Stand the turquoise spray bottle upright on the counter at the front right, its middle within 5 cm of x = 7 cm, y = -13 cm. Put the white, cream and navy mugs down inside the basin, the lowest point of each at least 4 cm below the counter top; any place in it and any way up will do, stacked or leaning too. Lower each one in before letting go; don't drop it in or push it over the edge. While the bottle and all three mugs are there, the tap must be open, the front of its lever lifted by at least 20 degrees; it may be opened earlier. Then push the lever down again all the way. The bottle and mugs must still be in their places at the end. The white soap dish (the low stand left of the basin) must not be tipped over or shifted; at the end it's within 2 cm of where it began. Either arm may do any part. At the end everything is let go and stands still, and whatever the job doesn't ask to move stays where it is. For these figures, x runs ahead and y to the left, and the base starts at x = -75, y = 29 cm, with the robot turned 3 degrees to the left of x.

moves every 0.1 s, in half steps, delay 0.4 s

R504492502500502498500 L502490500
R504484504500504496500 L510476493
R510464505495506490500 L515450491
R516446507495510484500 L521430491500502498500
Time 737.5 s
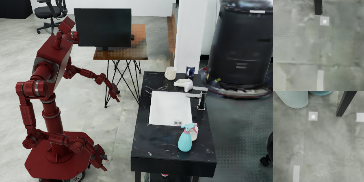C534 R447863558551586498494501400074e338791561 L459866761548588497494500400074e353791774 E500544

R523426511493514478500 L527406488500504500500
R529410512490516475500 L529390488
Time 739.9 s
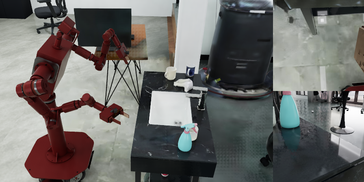C534 R480766569579500439439500421074e354784607 L481760753544589494484501401057e425762767 E500544

R498502498
hold
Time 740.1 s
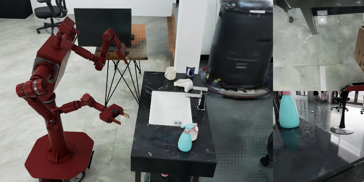C534 R480766569579500439439499421074e354785606 L481760753544590494484501401057e425762767 E500544

hold
B505499500
B510499500
B515499499
B518498499
B519498499
B519498499
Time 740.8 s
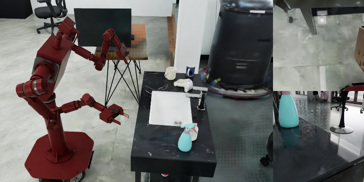C534 R480767569579500439439499421074e354785606 L481760753544589494485501401057e425761766 E500544

B519498499
B519498499
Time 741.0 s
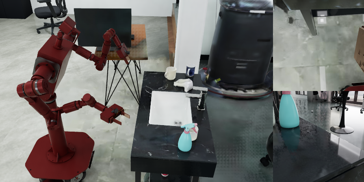C534 R482767569579500439439500421074e356785606 L483760753544589494485501401057e427761766 E500544

B519498499
B520498499
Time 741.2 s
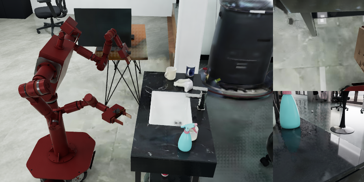C534 R485767568579500439439500421074e358785606 L485760753544589494485501401057e429761766 E500544

B520497498
B520497498
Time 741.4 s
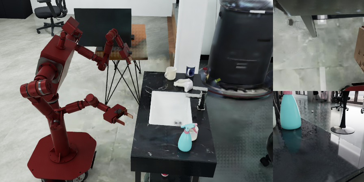C534 R487767568579500439439500421074e361785605 L488760752544589494485501401057e432761766 E500544

B519497498
B519498498
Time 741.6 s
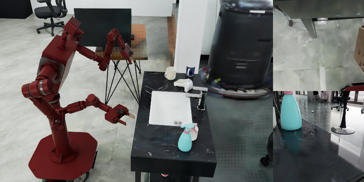C534 R490767568579500438438500421074e363785605 L490760752544589494484501401057e434761765 E500544

B519498498
B519498499
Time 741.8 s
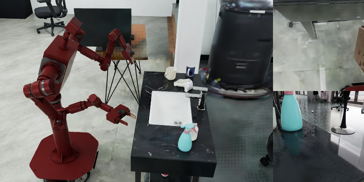C534 R492767567579500438438500421074e366785604 L493760751544589494484501401057e437761765 E500544

B520498499
B520498499
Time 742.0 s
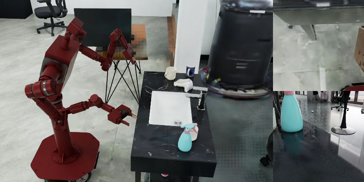C534 R494767566579500438438500421074e368785604 L496760750544589494484501401057e440761764 E500544

B520498498
B519498498
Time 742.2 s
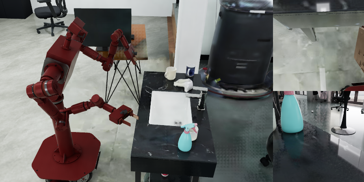C534 R497767566579500438438500421074e371785603 L498760750544589494484501401057e442761764 E500544

B519498498
B519498498
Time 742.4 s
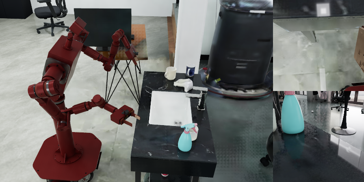C534 R499767565578500438438500422074e373785603 L501760749544589493484501401057e445761763 E500544

B519498499
B519498499
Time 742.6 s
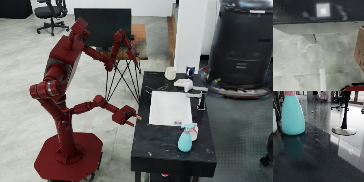C534 R501767565578500438438500422074e376785603 L503760749544589493484501401057e447761763 E500544

B519497499
B519497498
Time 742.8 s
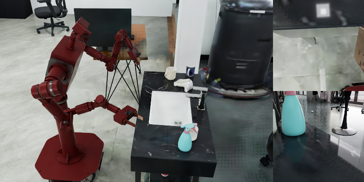C534 R504767564578500438438500422074e378785602 L506760748544589493484501401057e450761762 E500544

B520497498
B520498498
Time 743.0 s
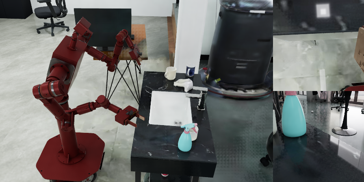C534 R506767563578500438438500422074e380785602 L508760748544589493484501401057e453761762 E500544

B520498498
B520498499
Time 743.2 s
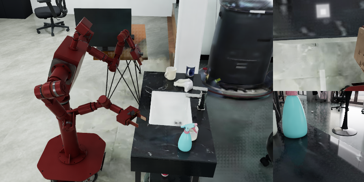C534 R508767563578500438438500422074e383785601 L511760747544589493483501401057e455761761 E500544

B519498499
B519498498
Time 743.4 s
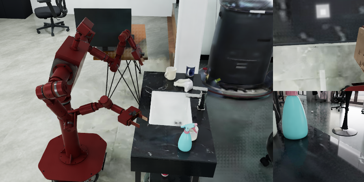C534 R511767562578500437437500422074e385785601 L514760746544589493483501401057e458761760 E500544

B519498498
B519498498
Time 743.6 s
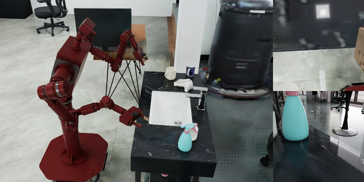C534 R513767562578500437437500422074e388785601 L516760746544589493483501401057e461761760 E500544

B519498498
B520498499
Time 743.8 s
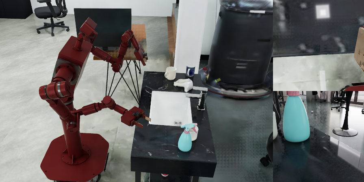C534 R516767561578500437437500422074e390785600 L519760745544589493483501401057e463761759 E500544

B520498499
B520498499
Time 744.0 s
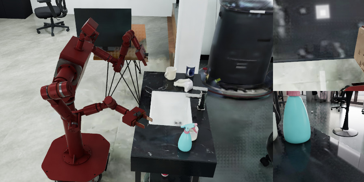C534 R518767560578500437437500422074e392785600 L522760745544589493483501401057e466761759 E500544

B520497498
B519497498
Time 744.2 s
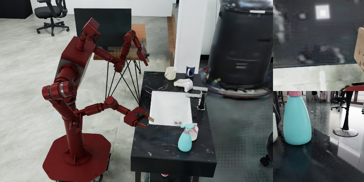C534 R520767560578500437437500422074e395785599 L524760744544589493483501402057e468761758 E500544

B519497498
B519498498
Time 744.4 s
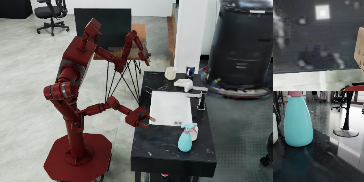C534 R523767559578500437437500422074e397785599 L527760743544589493483501402057e471761758 E500544

B519498499
B519498499
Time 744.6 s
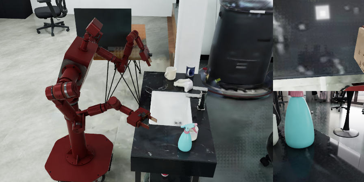C534 R525767559578500437437500422074e400785598 L529760743544589493482501402057e474761757 E500544

B519498498
B519498498
